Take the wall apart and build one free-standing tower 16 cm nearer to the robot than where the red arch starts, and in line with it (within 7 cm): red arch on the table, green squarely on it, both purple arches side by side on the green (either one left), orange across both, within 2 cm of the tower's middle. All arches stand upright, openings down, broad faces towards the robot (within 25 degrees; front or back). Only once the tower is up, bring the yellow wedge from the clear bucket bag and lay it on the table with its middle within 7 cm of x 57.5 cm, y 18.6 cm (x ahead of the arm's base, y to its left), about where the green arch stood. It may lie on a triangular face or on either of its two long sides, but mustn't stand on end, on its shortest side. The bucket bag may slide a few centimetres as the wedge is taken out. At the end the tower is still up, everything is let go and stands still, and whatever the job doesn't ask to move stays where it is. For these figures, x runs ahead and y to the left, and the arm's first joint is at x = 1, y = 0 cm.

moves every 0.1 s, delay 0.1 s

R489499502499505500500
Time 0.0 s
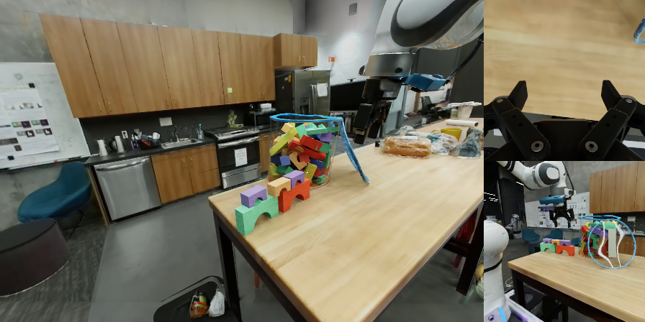C517 R584537380489599513580501560088e642457264

R478498504499510500500
R468501506498520500500
R462503509497528501500
R457507513496534501500
R456510516495537501500
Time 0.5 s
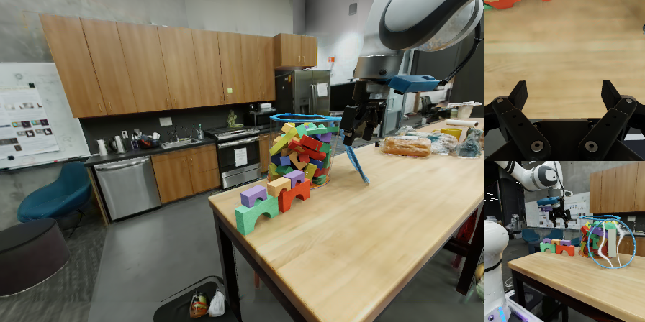C517 R575538379492599513592502540088e637455268

R452513519495539500500
R448515520495539501500
R444516521495539501500
R443517521495539501500
R442517521495539501500
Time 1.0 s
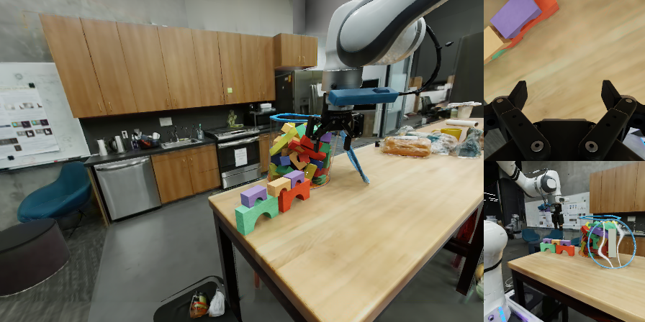C517 R558544382498599510600503493088e625453280

R441517521495539502500
R443517520495539502500
R446516520495539501500
R452515519495539501476
R457514518495539500476
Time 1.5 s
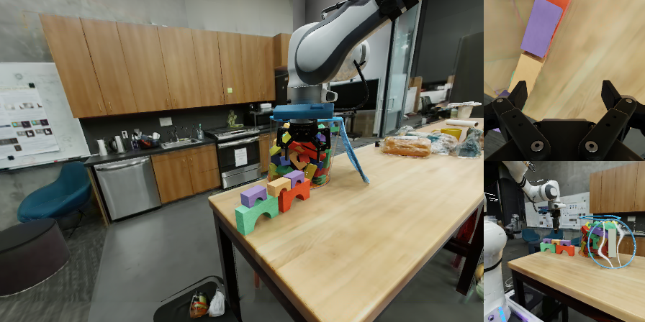C517 R540550385499600505587504451086e615453294

R459518518495535499480
R459522516495530499490
R470517513496520498500
R481509509498511498500
R490502507499506498500
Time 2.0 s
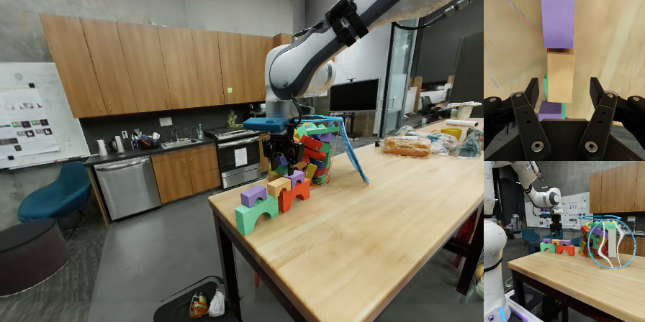C517 R526558389499600500564501423064e607456307

R495496505500503499500
R497494503
R498495502
R499496501
hold
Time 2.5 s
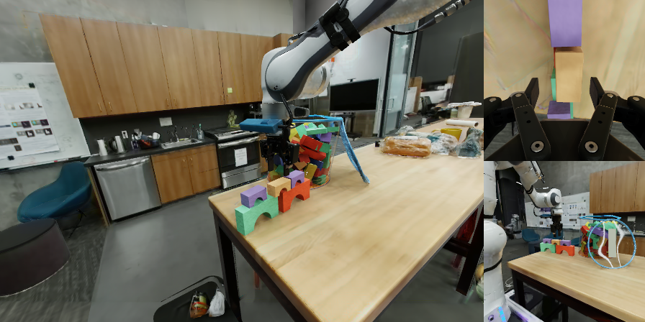C517 R524558391499600500561501421064e606457309

hold
hold
hold
hold
hold
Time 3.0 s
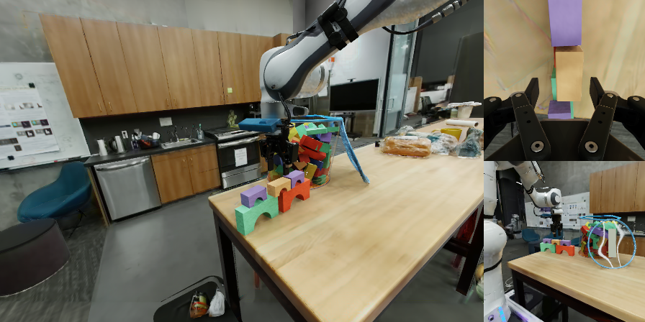C517 R524558391500600500561500420064e605458310

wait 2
R500512498
R499525497
R499534497
R499539499501499500500
R499534500
R499528501
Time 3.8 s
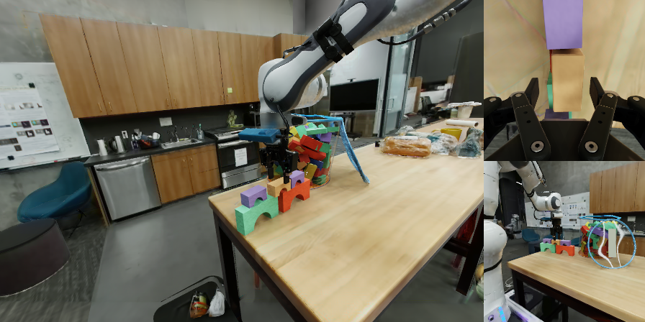C517 R524566390502600498561497421064e604459313

R499517501502500502460
R500510501502501502460
R500505501502501502460
R500503501503500502460
R500502501503500502460
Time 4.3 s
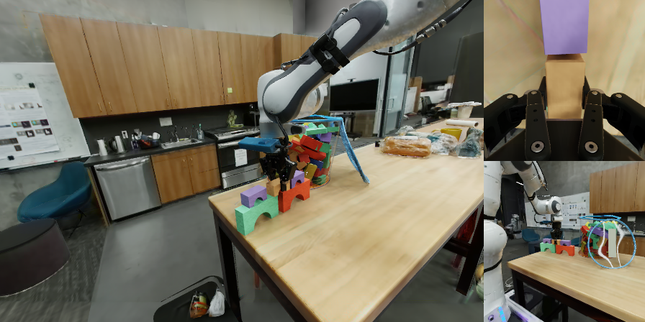C517 R524571390502600497561497421039e602460315

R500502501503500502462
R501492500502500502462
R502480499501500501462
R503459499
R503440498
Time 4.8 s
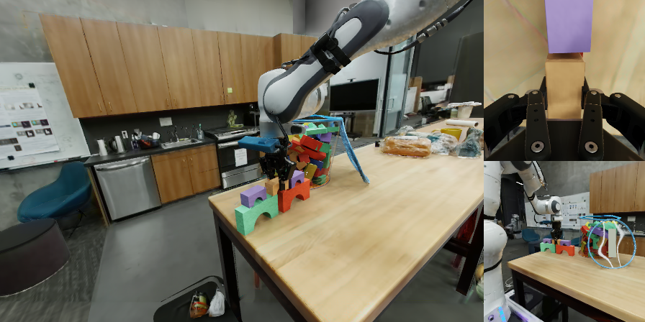C517 R523569391500600500561500421038e603459313

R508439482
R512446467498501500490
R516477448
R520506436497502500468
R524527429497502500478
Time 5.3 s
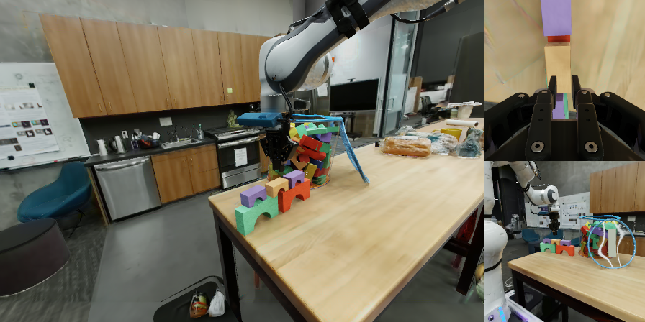C517 R524554385500600502561501421018e607456304

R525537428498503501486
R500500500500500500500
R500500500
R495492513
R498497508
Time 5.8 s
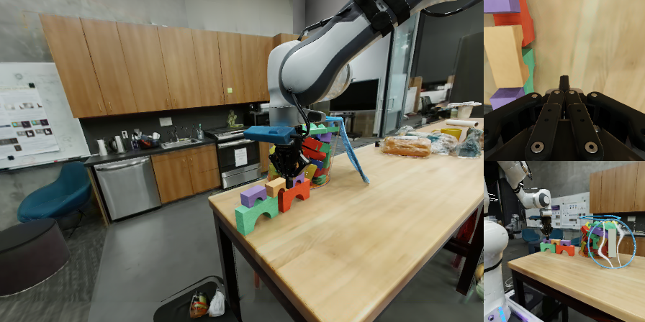C517 R528560371501600501560500420000e611453296

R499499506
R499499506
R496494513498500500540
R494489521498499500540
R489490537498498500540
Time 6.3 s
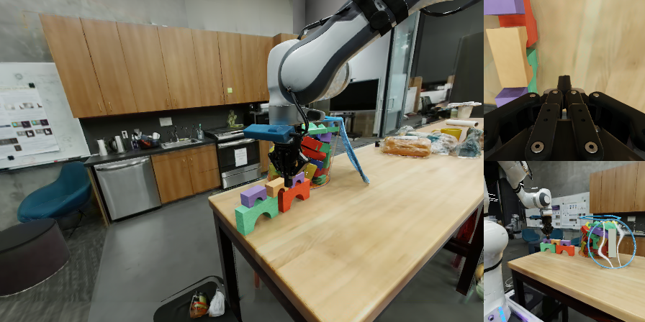C517 R527559372501600501560501420008e611454297

R487493548497497499540
R485504551496496499540
R485513551495496499531
R489513535495496499522
R492509521496497499512
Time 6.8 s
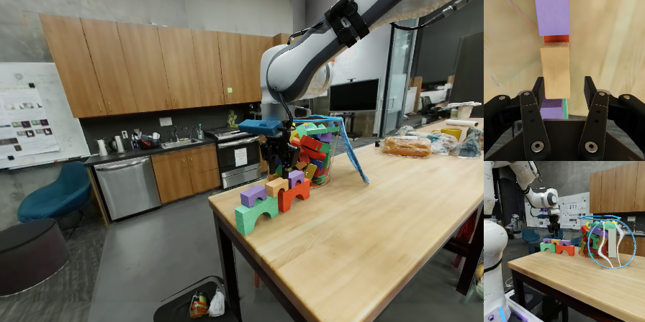C517 R523560389499600501561502420061e606457307

R496502509497497499500
R498496502498497499500
R500494500498497498500
R501495499498497498500
R500496499498498499500
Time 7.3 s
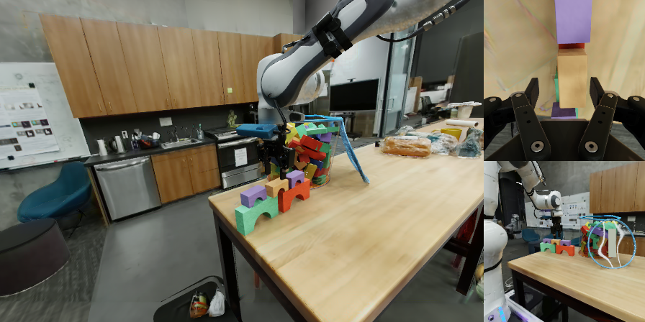C517 R522561391500600500561500421064e604459312

hold
hold
R499502499
R499502499
hold
